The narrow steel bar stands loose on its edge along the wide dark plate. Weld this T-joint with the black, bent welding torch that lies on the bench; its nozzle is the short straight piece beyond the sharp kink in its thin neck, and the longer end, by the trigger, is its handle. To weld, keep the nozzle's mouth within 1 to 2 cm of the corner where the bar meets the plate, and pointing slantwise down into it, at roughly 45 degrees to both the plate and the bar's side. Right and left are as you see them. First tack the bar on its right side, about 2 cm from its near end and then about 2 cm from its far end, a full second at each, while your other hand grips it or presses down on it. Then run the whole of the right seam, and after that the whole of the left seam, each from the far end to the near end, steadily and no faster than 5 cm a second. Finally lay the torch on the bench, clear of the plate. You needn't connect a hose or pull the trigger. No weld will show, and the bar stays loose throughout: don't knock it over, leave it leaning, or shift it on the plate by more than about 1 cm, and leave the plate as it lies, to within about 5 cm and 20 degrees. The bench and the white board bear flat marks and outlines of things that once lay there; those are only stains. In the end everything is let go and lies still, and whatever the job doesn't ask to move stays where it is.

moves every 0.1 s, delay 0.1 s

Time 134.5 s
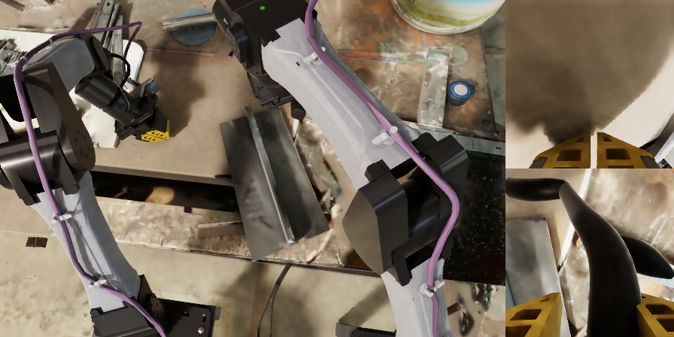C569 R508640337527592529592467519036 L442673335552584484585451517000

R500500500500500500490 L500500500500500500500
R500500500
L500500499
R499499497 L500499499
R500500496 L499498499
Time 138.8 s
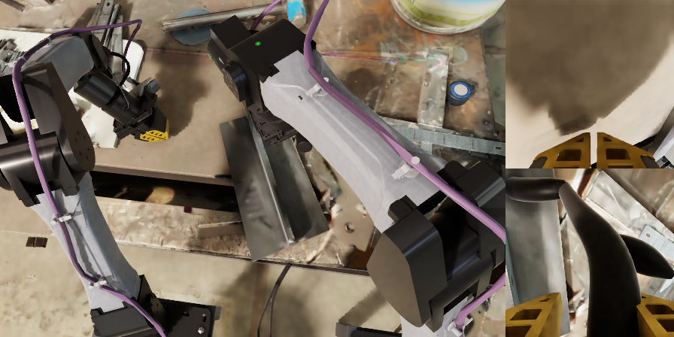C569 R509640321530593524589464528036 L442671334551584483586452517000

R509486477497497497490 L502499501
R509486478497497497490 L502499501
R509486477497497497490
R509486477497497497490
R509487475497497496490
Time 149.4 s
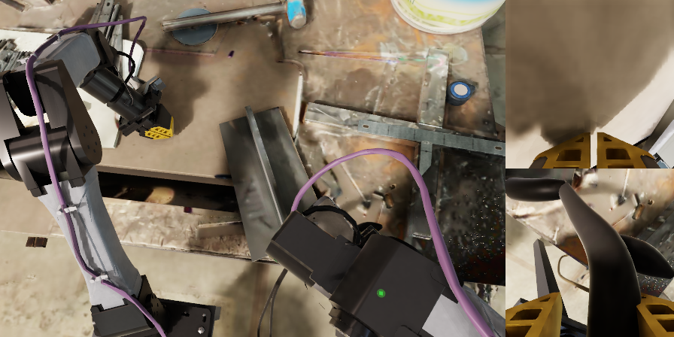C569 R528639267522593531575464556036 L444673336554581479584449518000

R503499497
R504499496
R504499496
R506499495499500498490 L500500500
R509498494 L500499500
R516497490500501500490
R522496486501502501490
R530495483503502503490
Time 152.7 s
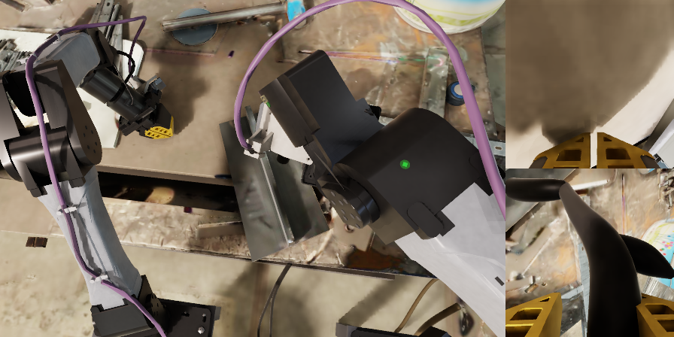C569 R518612306510580559521440577036 L444672336554582479584449518000

R461475538512476486490
R461475536512476485490
R461474534512476485490
R460474533513476485490
R460474532513476485490
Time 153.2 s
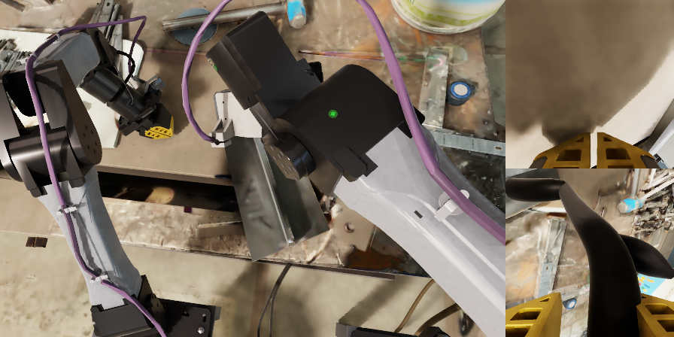C569 R505610318507576565488436576036 L444672336554582479584449518000

R459474531514476485490
R458474530514477485490
R457475530514477485490
R456476531514478485490
R457480533514480486490
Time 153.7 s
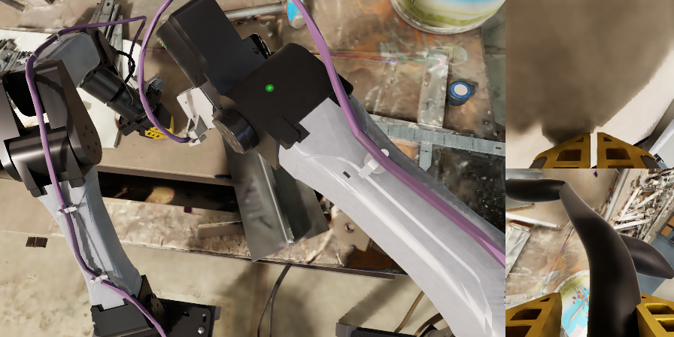C569 R491608328503570571455437564036 L444672336554582479584449518000

R458484535514482488490
R463485532513485490490
R464486533513486492490
R463485534513487493490
R460485536513487494490
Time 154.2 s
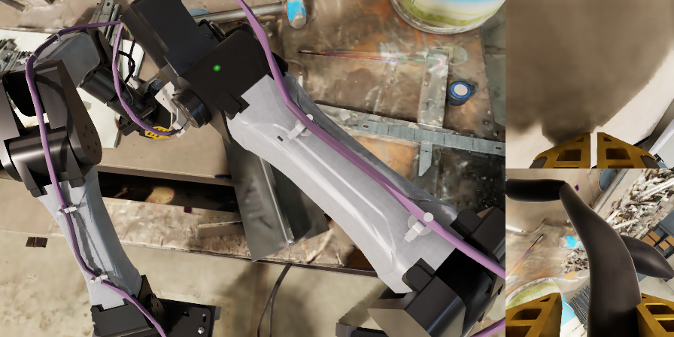C569 R479612339500566575434444550036 L444672336554582479584449518000

R462489537513488495490
R467492533512489496490
R472493528511490497490
R478487521510492499490
R482484518509494502490
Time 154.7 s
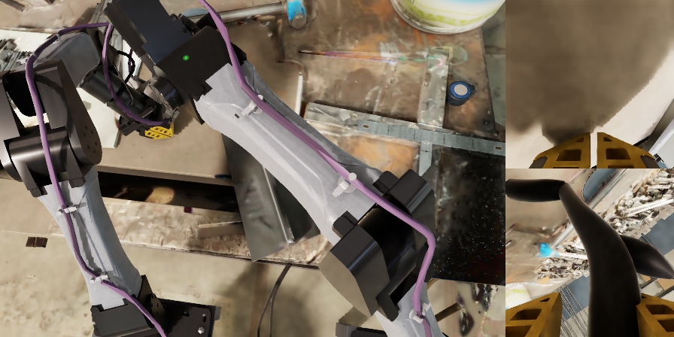C569 R469619350497563577423450539036 L444672336554582479584449518000

R484482516508495504490
R485483516508496505490
R487485516507496505490
R488487515506496505490
R488486513506496505490
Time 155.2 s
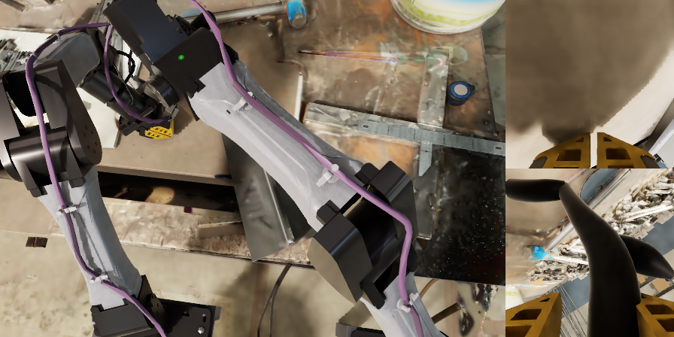C569 R467622353497563578421451537036 L444672336554582479584449518000

R487485512506496505490
R486484511506495506490
R486484511506495506490
R487483510506496506490
R488482510506496506490
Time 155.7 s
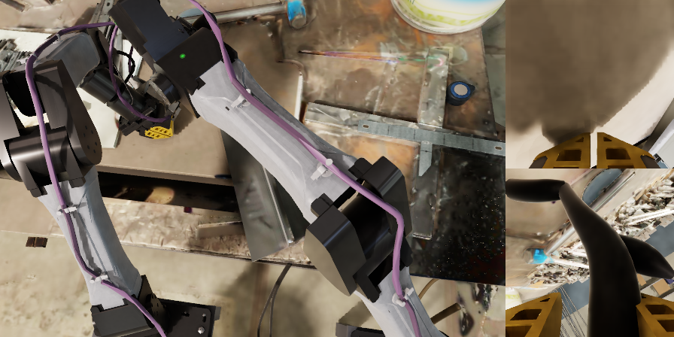C569 R467625355498564577420452537036 L444672336554582479584449518000

R488481509507496506490
R488479508507496506490
R487479508507496506490
R488480507506496506490
R488480507506496506490
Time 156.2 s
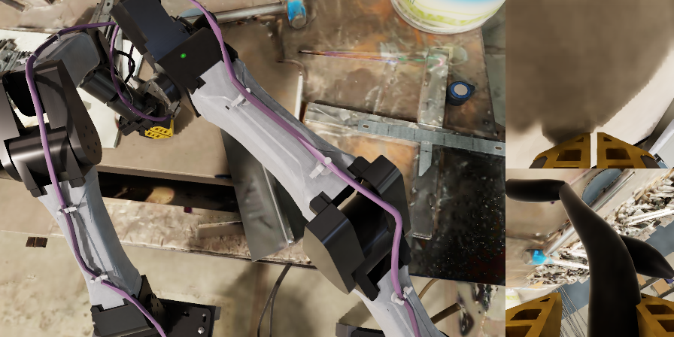C569 R467625356497564577421452537036 L444673336554581479584449518000

R488480507506496505490
R491479506506498505490 L500501499
R494478505506499505490
R497478504506500505490
R500478503506501504490
R503477502506503504490
R504477502506503504490
R504479499505502503490 L500501501
R503481496504501502490
R503482494503499502490
R502478493502499502490
R501475492502498502490
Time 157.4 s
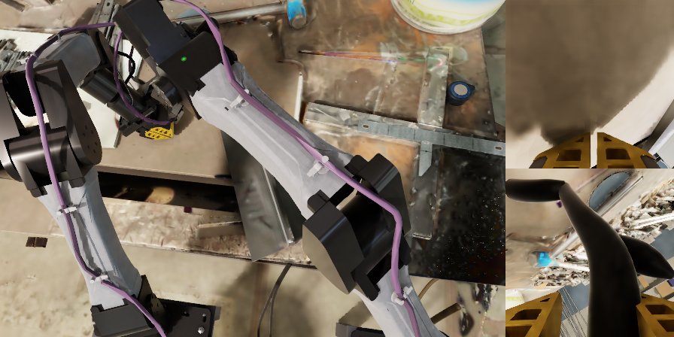C569 R468629355499566575420455539036 L444673336554581479584449518000

R499471491503497503490
R498471490503496503490
R497472489502495503490 L500501501
R497471488501495503490
R496464489504495504490 L500502501
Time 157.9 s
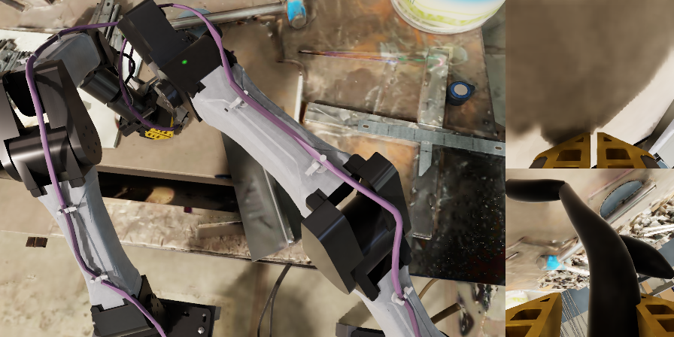C569 R470632353501569573418459540036 L444673336554581479584449518000

R496460490506497506490 L500503501
R495456490508497507490 L500503501499500500500
R494456489508497507490 L501504501
R493457488508497507490 L501506501
R491459489508497507490 L501506501
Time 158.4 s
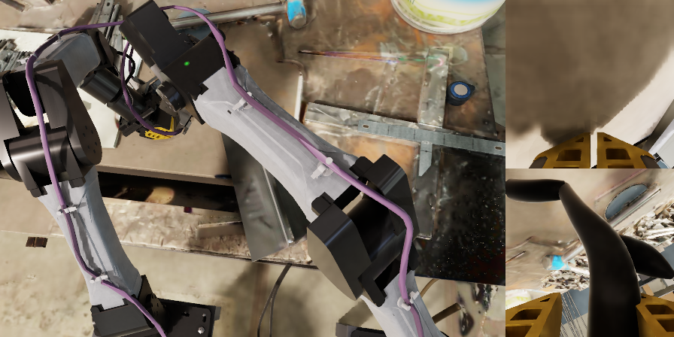C569 R471631351502570572418461541036 L444673336554581479584449518000

R491461490508497506490 L502509500498501500500
R492462492508497506490 L502512500497501499500
R493462493508497507490 L502514500497501499500
R494462494508498507490 L502517500496501499500
R494460494508498507490 L503519500496501499500
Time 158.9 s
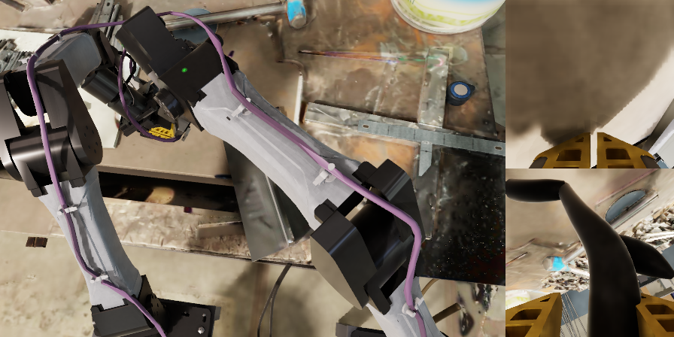C569 R471631348501570571417461540036 L444673336554581479584449518000

R493460494508497507490 L503521500495501499500
R500500500500500500490 L500500500500500500500
R500500500
hold
R497498499
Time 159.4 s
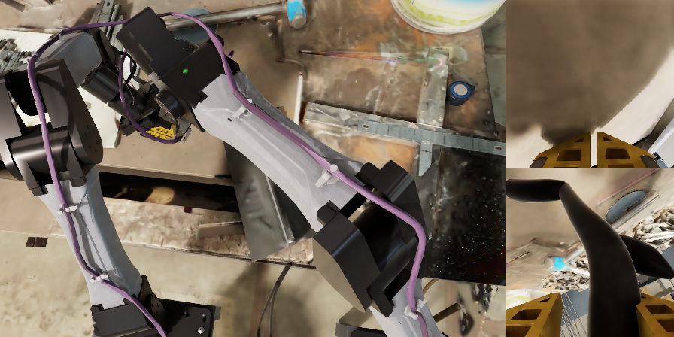C569 R471631347501571571417462540036 L444673336554581478584449518000

R497498500
R496498500
R497497500
R497498500
R497497500
R497494500
R496491499502499502490
R496488499503499502490
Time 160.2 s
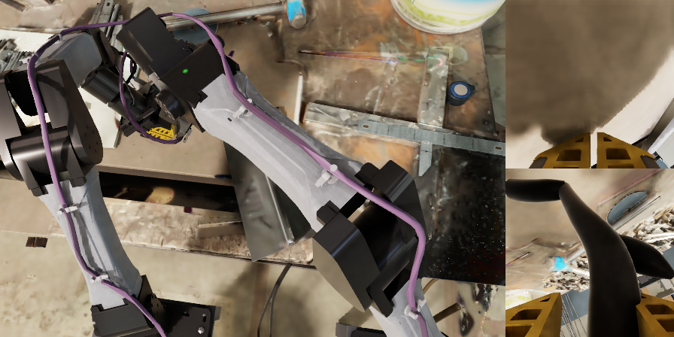C569 R471631347502571571416462540036 L444673336554581478584449518000

R496485499503499503490
R496482499504499503490
R496480499504499504490
R495477498505499504490 L500500501
R495474498505499504490
R495471497506499505490
R494468497506498505490
R494466496506498505490
R494468494506498505490
R493471492505498504490
R493473490505497504490
R494475489504497503490
R496477489504498503490
R497475490504498503490
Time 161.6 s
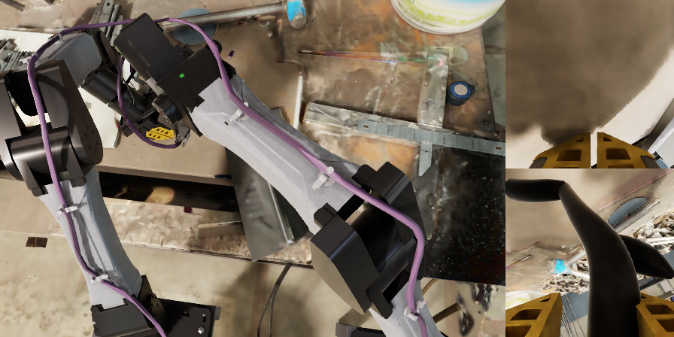C569 R470633346501572570416464539036 L444673336554581478584449518000

R499474489504498503490
R500471487504498503490
R500470486504498504490
R499468486505498504490
R499469486504498504490
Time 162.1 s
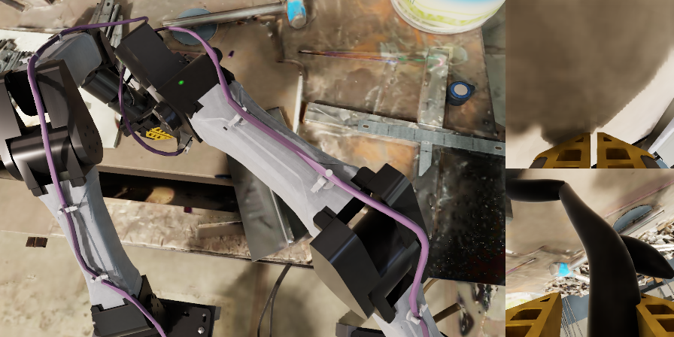C569 R470634343502573568414466539036 L444673336554581478584449518000

R499471487504498504490
R500472487504498503490
R501473485504498503490
R501473485504498503490
R500472486504498503490
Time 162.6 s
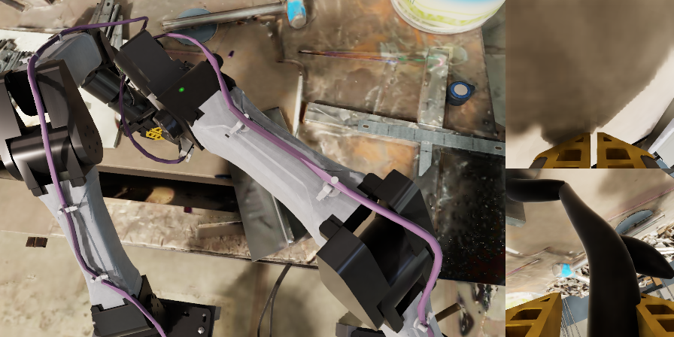C569 R471635339502574567413468538036 L444673336554581478584449518000

R499472487504498504490
R500473487504498503490
R501474486504498503490
R501475486503497503490
R501474486504498503490
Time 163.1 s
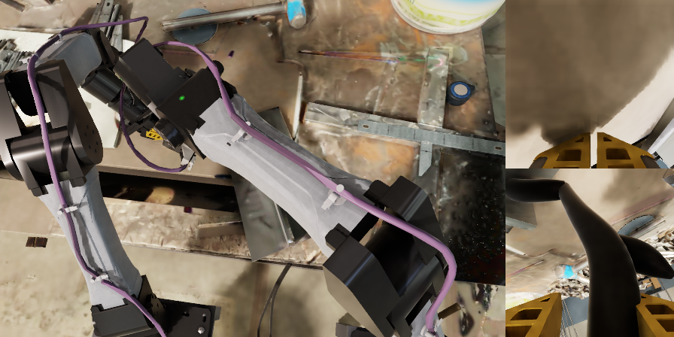C569 R472635336502575566412469537036 L444673336554581478584449518000

R501474486504498503490
R500475486504497503490
R500475486503497503490
R500476486503497503490
R500476486503497503490
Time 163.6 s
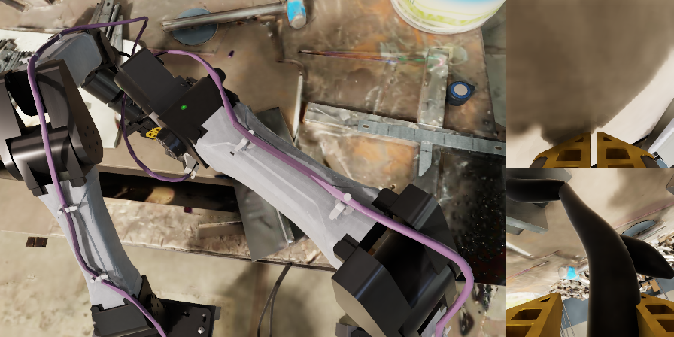C569 R472635332502576565412471536036 L444673336554581478584449518000

R501477485503497503490
R500477485503497503490
R500478485503497503490
R500478485503497503490
R501479485503497502490
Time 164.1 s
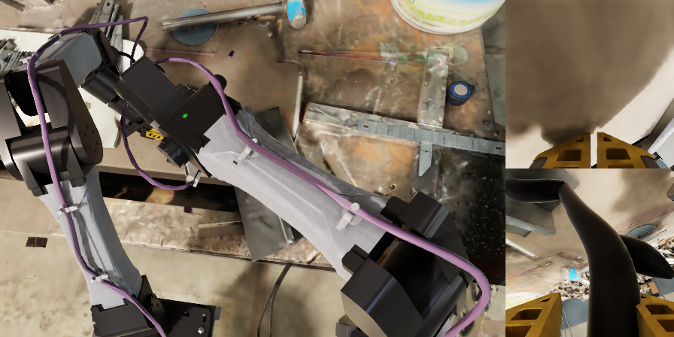C569 R473635329502576565411472535036 L444673336554581478584449518000

R500478488503498503490
R500478489503498503490
R501479488503498503490
R502480485503497502490
R502480484503497502490
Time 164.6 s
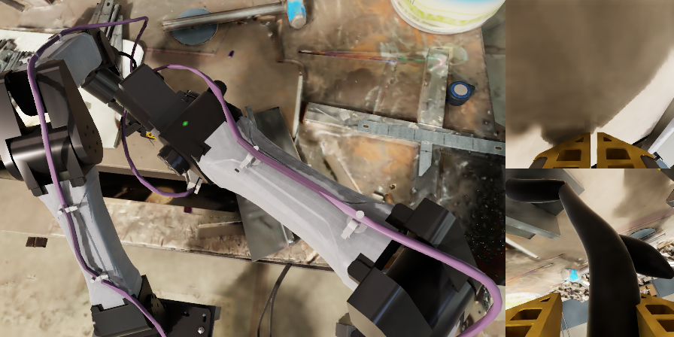C569 R473635326502577564410474534036 L444673336554581478584449518000

R501480485503497502490
R501479489503498503490
R502480489503498503490
R503481488503498502490 L500501501
R503481485502497502490 L500502500
